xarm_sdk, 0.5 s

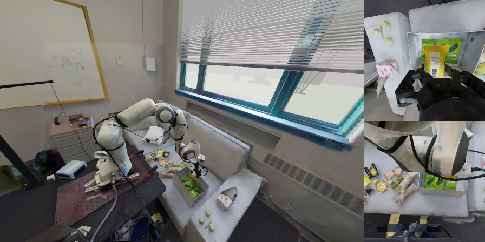R 500 -308 194, -4 -19 -98, 10 98 -19, 66. Camera -73 -677 1075, 62 64 -45, 74 -67 6
arm.set_servo_cartesian([499.8, -308.2, 193.8, -169.0, -1.0, 174.3])
arm.set_gripper_position(680)

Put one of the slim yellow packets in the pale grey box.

arm.set_servo_cartesian([514.8, -361.9, 90.7, -169.7, -0.3, 176.2])
arm.set_gripper_position(676)
